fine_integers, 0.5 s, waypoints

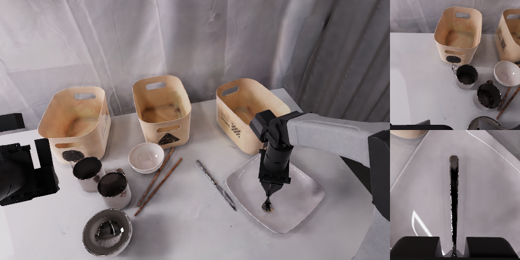R 290 -241 54, 9 -11 -99, -50 -86 5, 3. L 337 295 249, 76 -1 -65, -1 -100 0, 74. Camera -24 63 703, 67 -19 -72, -27 -96 0
29014,-24119,5404,29494,-7885,1842,344,33745,29516,24892,28524,-121,13070,7357

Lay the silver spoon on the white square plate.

28302,-27515,4429,30209,-6307,2505,0,33740,29518,24877,28528,-119,13062,7358
